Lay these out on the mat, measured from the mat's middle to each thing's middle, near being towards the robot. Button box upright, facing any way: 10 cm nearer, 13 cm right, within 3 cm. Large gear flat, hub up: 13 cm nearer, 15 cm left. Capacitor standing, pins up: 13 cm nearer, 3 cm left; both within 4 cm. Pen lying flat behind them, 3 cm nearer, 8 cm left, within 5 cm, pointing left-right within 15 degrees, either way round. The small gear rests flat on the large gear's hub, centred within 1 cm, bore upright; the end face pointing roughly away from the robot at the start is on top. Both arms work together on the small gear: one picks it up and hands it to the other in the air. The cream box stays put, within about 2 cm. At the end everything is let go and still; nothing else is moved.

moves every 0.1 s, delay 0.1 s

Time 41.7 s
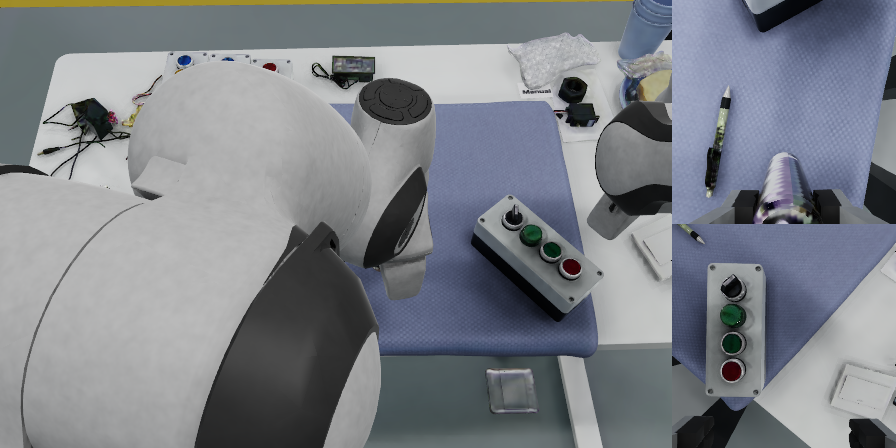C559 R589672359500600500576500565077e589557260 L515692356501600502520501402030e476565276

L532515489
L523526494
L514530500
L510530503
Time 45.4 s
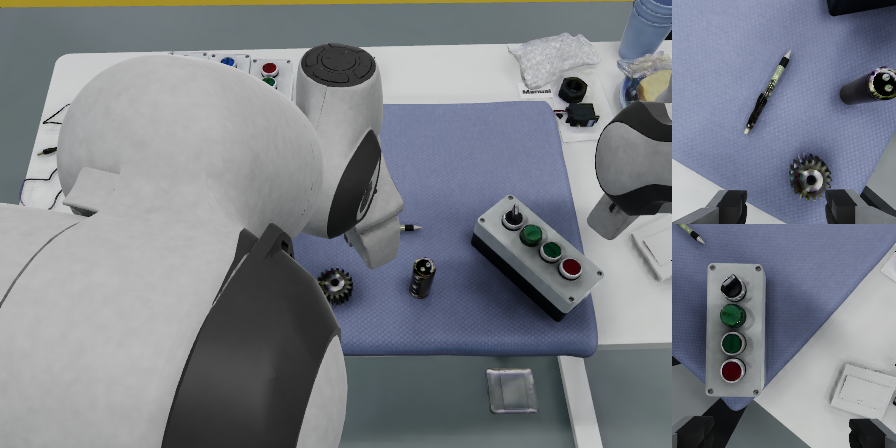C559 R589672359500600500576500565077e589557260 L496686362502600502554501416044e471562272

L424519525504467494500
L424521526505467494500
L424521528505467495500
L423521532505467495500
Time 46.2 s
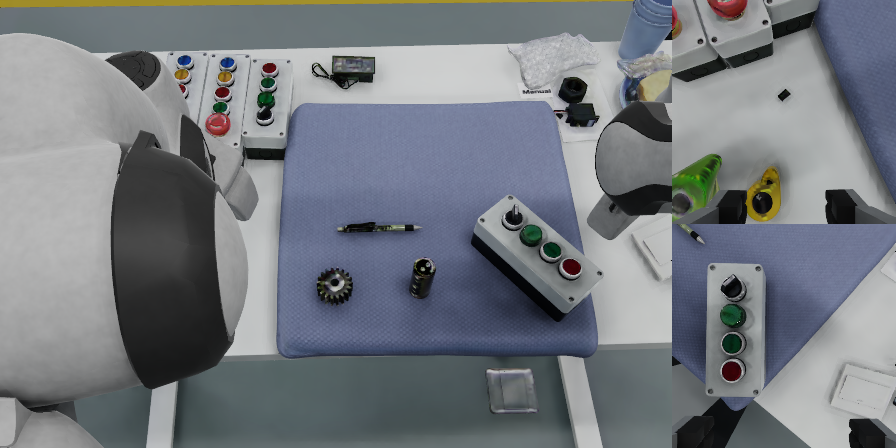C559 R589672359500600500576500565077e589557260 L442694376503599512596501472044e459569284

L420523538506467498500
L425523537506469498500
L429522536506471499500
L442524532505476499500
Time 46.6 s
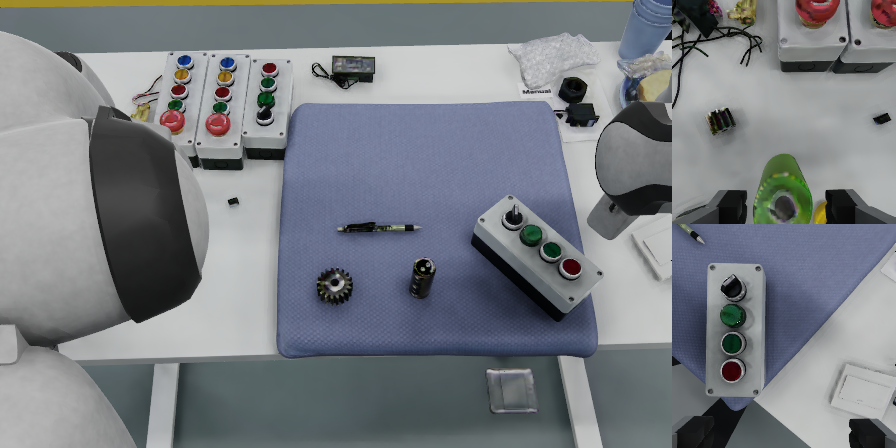C559 R589672359500600500576500565077e589557260 L418699383498599517600501504044e453576292

L452525529505480499500
L469527524504487499500
L480528520503492499500
L489522515503496499500
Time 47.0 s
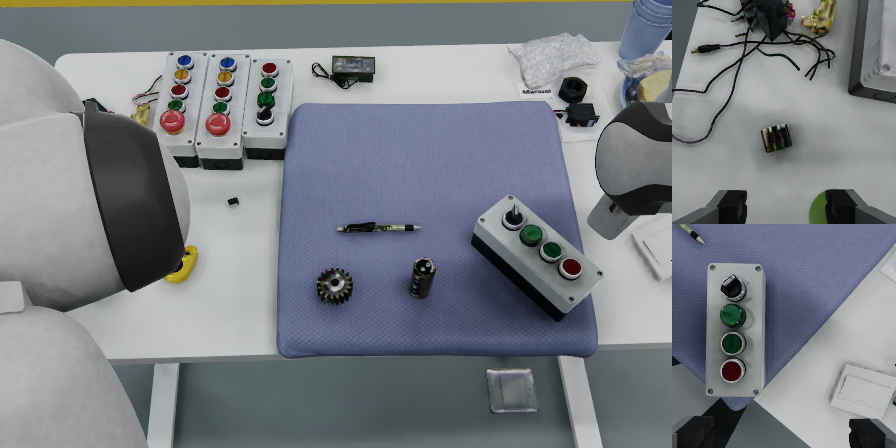C559 R589672359500600500576500565077e589557260 L407705388496598518598501519044e449582298

L494515512503497499500
L496509509503498499500
L497505507503498499500
L497504506503498499500
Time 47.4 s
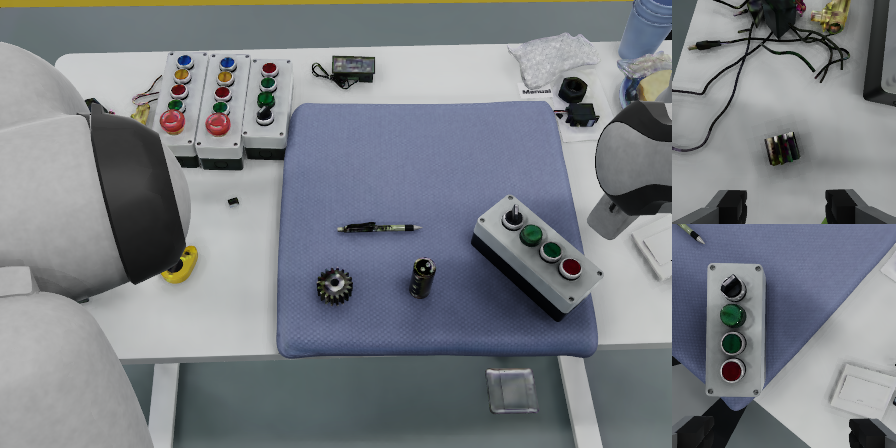C559 R589672359500600500576500565077e589557260 L406707389495598518598501520044e448586300

L497504505503498499500
L498505504
L499504503
L499503502
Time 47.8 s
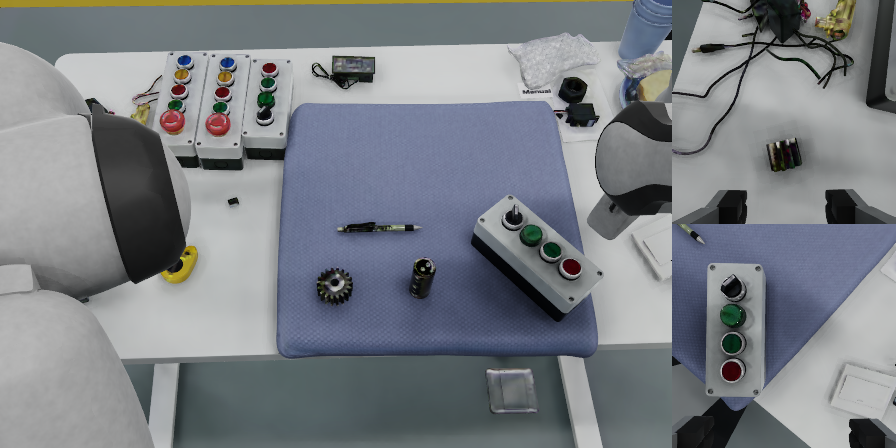C559 R589672359500600500576500565077e589557260 L405708390495598520597500522044e448586301

hold
hold
hold
hold
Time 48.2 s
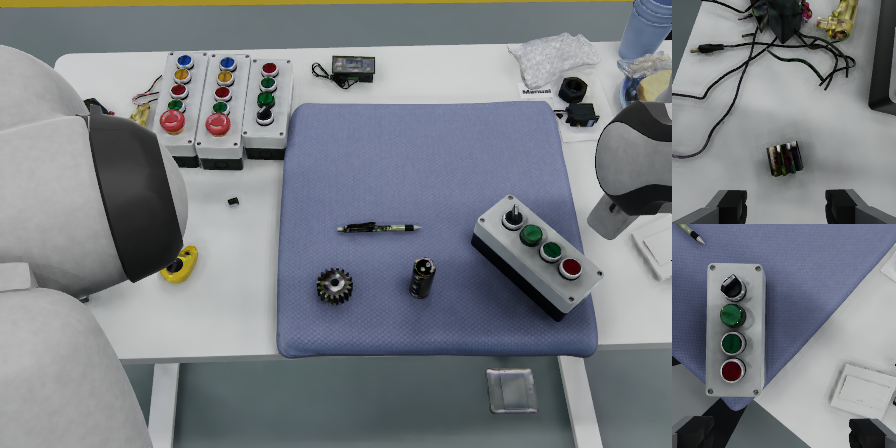C559 R589672359500600500576500565077e589557260 L405709391495598520598500522044e447587301

hold
hold
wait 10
L501505501500492500500
L501510502500485500500
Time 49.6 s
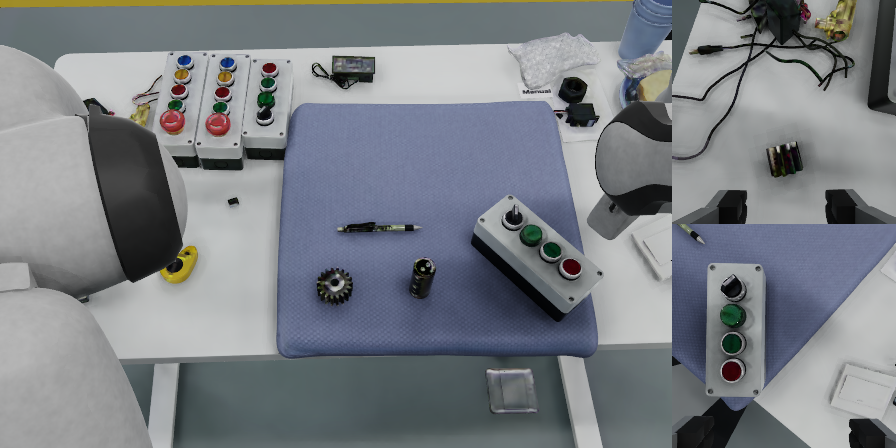C559 R589672359500600500576500565077e589557260 L405709391496598521597500522044e448587302

L501517504499481500500
L500523506499481501500
L498527508500486502500
L496527510500491502500
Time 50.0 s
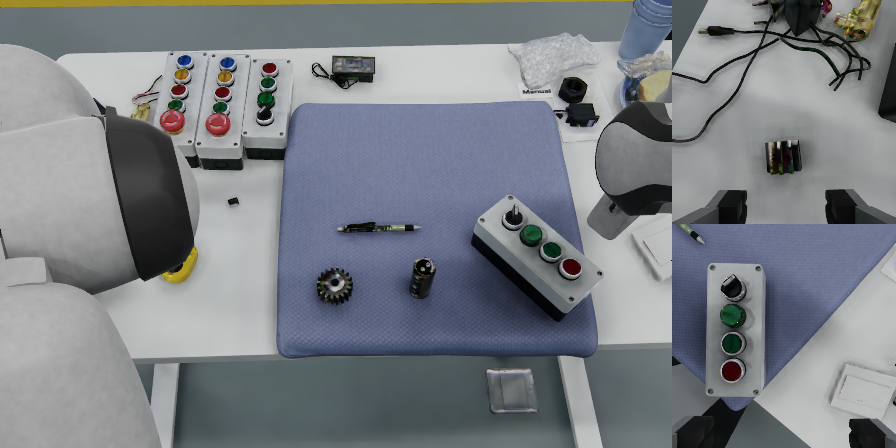C559 R589672359500600500576500565077e589557260 L406713391494598519593498537044e449589303

L495524510500495502500
L494520510500496502500
L494516510500497502500
L495514509500497502500
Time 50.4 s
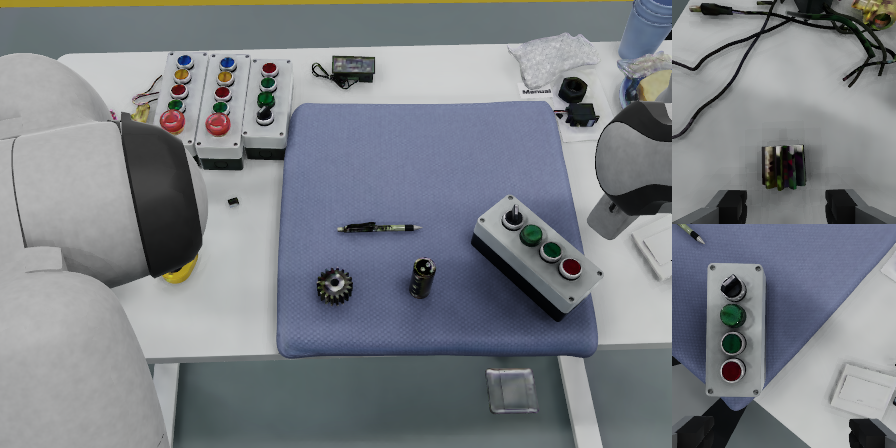C559 R589672359500600500576500565077e589557260 L406718392494598519592498539044e449593306

L495514509501497502500
L495514508501497502500
L496514507500498502500
L496511507
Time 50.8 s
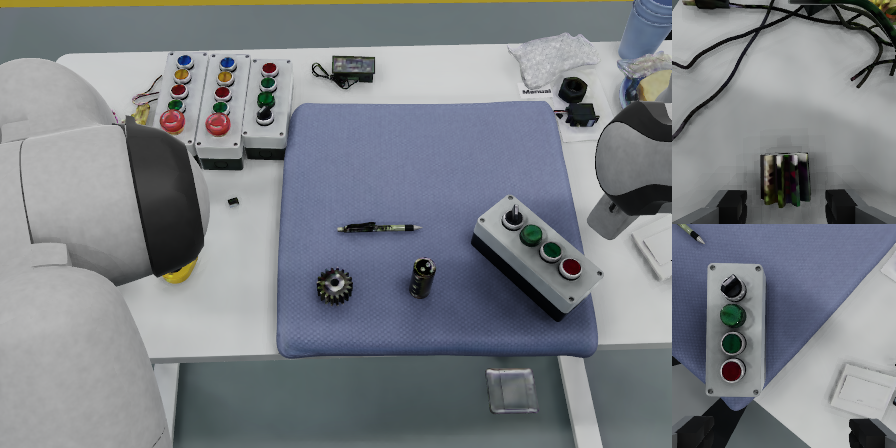C559 R589672359500600500576500565077e589557260 L405721392493598519592499540044e449596308

L497508507
L497505506
L497504505
L497504505
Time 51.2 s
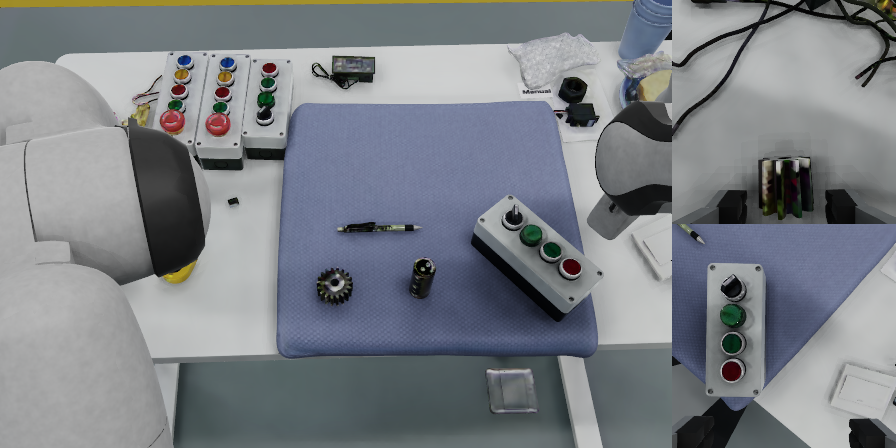C559 R589672359500600500576500565077e589557260 L405722393493598519592499540044e449597308

L497504505
L497504504
L498504503
L499502501
hold
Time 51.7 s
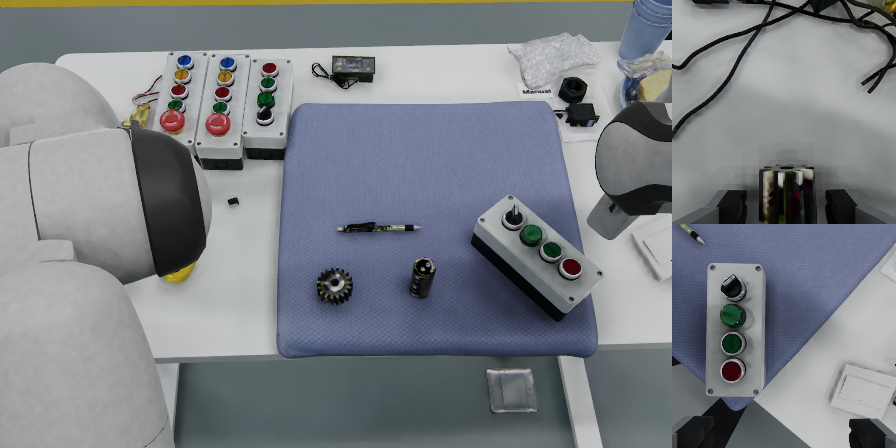C559 R589672359500600500576500565077e589557260 L404723394492598519591499541044e449598309

hold
hold
hold
hold
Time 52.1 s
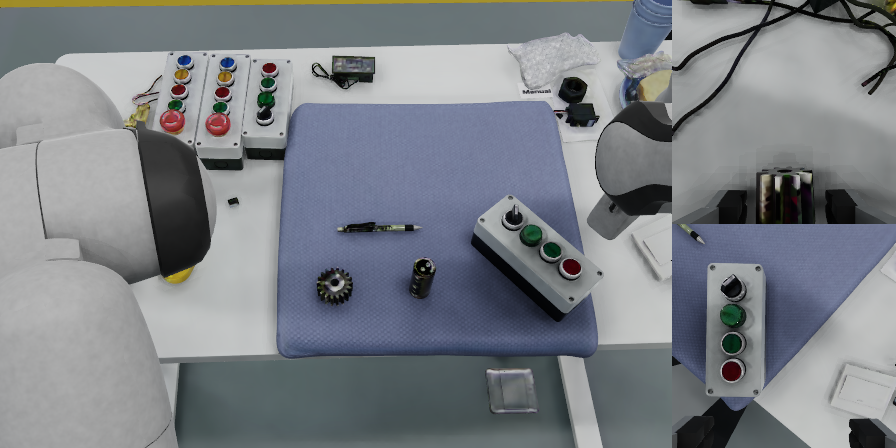C559 R589672359500600500576500565077e589557260 L405723394492598519591500541044e449599309

hold
hold
hold
L500499499500500500460
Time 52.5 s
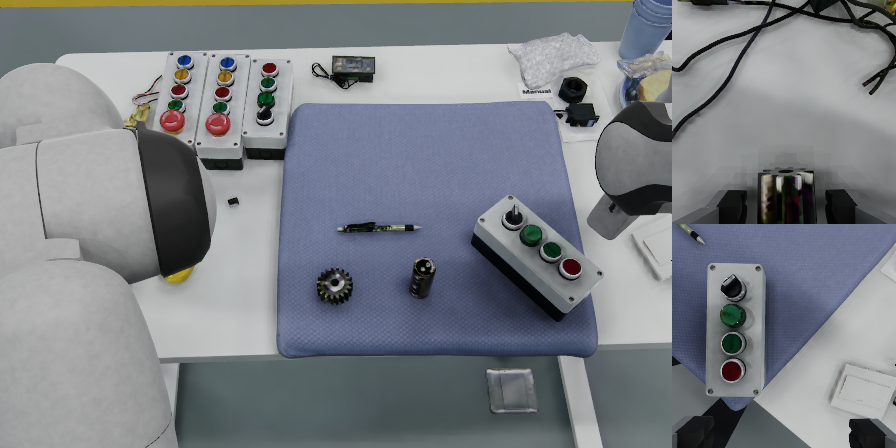C559 R589672359500600500576500565077e589557260 L404723394491598518591500541044e449599309

L500499499500500500460
L500499499500500500472
L500499499500500500474
L500499499500500500474
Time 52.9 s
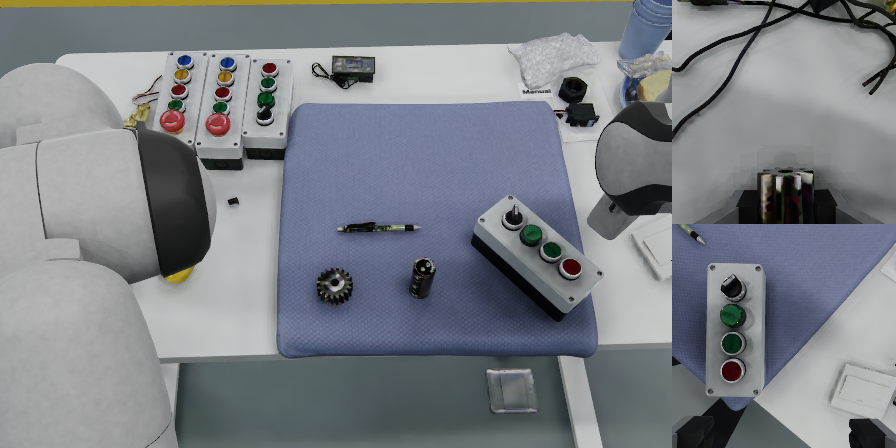C559 R589672359500600500576500565077e589557260 L404723394491598518591501541026e450597309

L500499499500500500474
L503485496
L505470492
L515450485501501500490
L526435478501503499490
L541431470505515500490
L552434464509527501490
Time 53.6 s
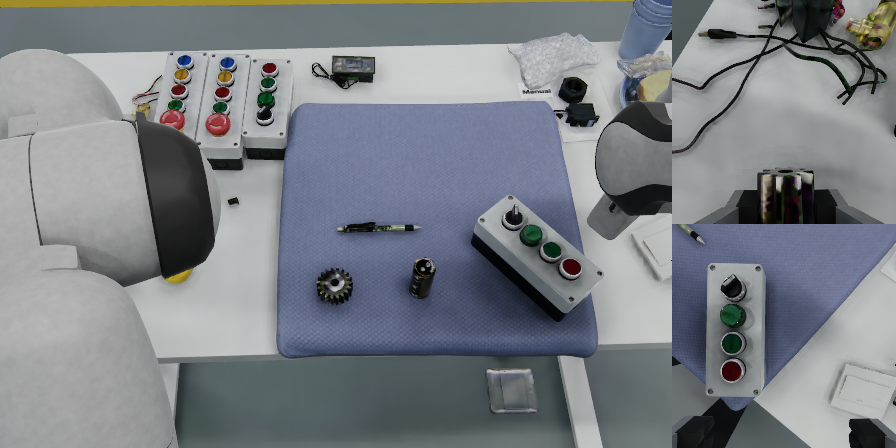C559 R589672359500600500576500565077e589557260 L407712394490597521592501539026e451591305

L562445459512536501490
L566455456514541501490
L562464457514539500490
L544473464511530500490
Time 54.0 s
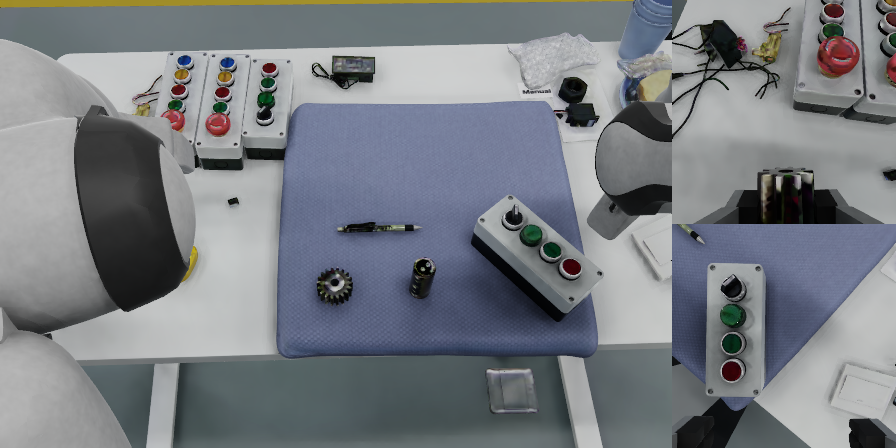C559 R589672359500600500576500565077e589557260 L426697388499594535600499507026e450576292

L537478468510527500490
L527482475508522501490
R489498498499505505465 L532482476509523499490
R489498498499505505465 L528483480508520499490
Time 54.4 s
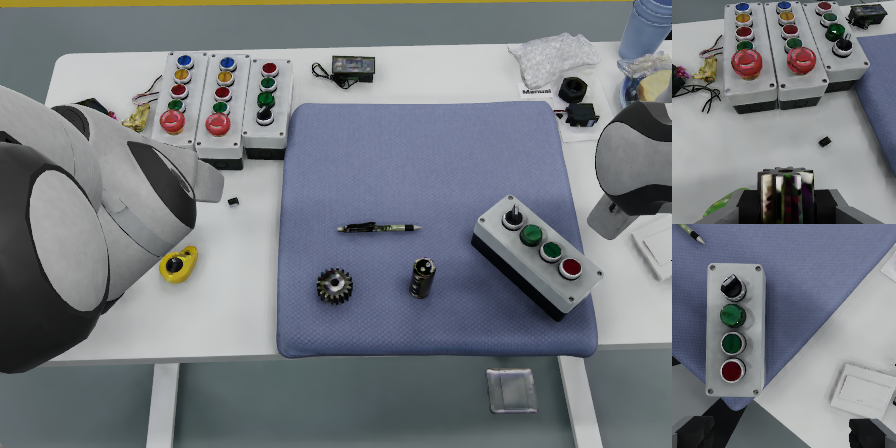C559 R589672359500600500576500565062e589557260 L440691380512589544597498477026e442570280

R479495497498510509481 L537481478510525498490
R483495497498508507500 L529485482508520499490
R466491495497515514507 L539483480510526496490
R450487492497522521500 L549481478512531493490
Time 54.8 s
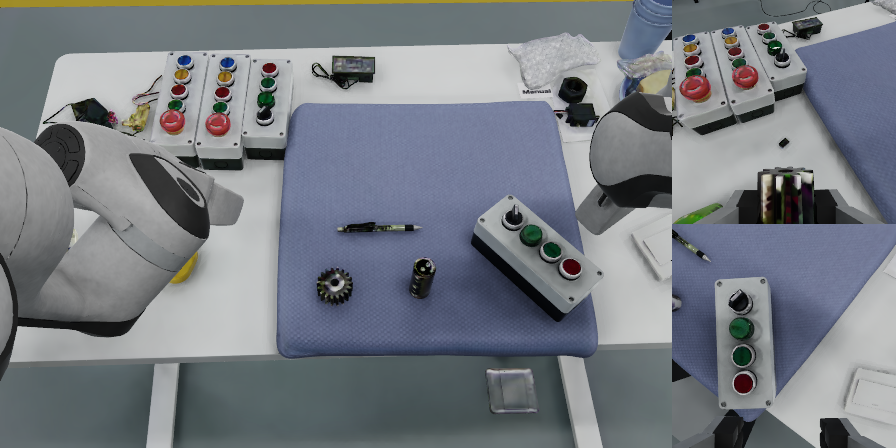C559 R585672359493600500581505558044e589557260 L449686375522586547591499458026e435569273

R433482490498528528500 L560476475513538490490
R425478488500530530500 L565474474514541487490
R422477486503530531500 L566471474513542485490
R423476485507531531500 L567469474513543483490
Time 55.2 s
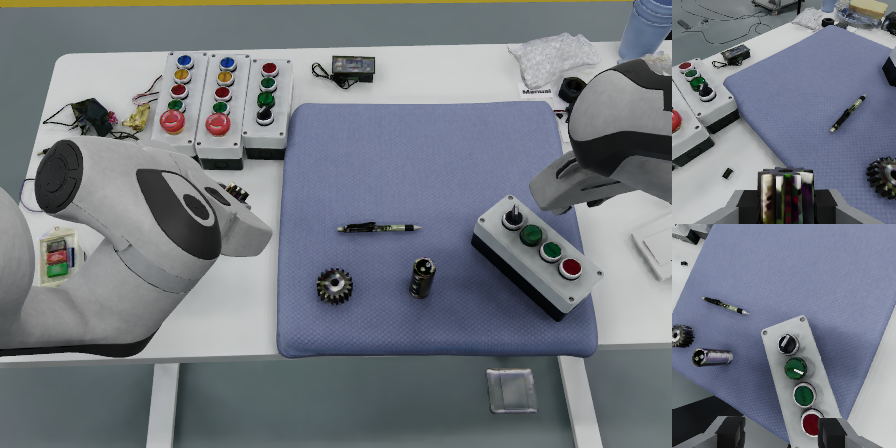C559 R567669358467594505589530534041e587556257 L467681368544579543570499429026e424571265

R426477485511530529500 L567467474511543481490
R448483485509521519500 L546474482509530485490
R453484486511517517500 L546473482508530484490
R466486490509513513500 L530479488506521488490
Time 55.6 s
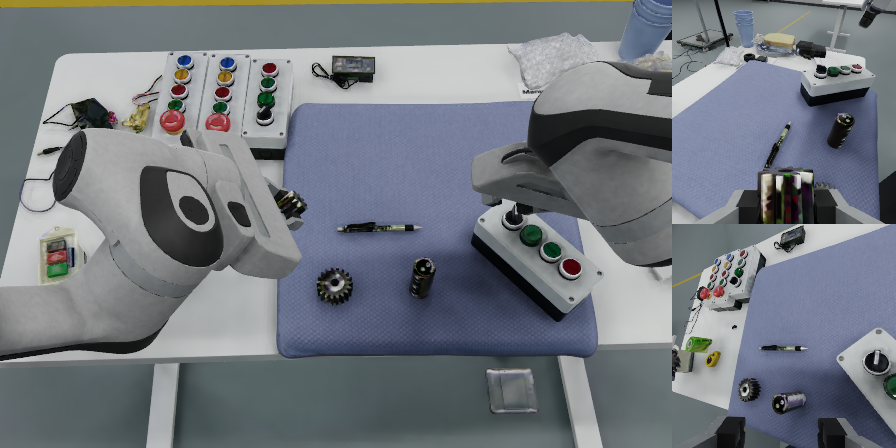C559 R546664355447581524584553510041e584556251 L485675360567569527539498408026e413578260

R461485493512513514500 L538478487505525486490
R466488493511511511500 L526481494505518489490
R461487494512511511500 L536479492504524487490
R464487496511510510500 L527483496504518489490
